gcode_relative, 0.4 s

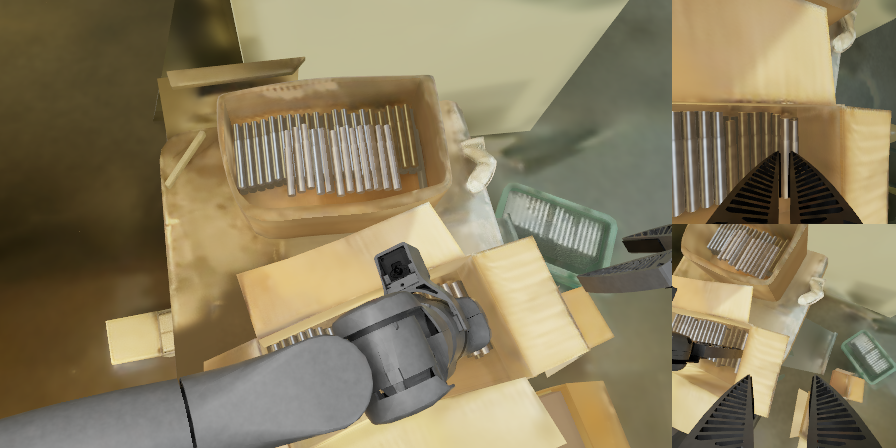R 498 -355 922, 14 28 -95, 50 -85 -17, 71. L 470 -211 776, 17 -41 -90, 25 -86 44, 10. Base. Camera 374 -15 1508, 31 -6 -95, -10 -99 3

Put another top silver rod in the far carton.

T1 G91 G1 X0.0 Y0.0 Z0.0 A0.0 B0.0 C0.0 S71.8
T2 G91 G1 X-9.7 Y6.7 Z22.5 A0.2 B0.2 C-0.2 S3.6
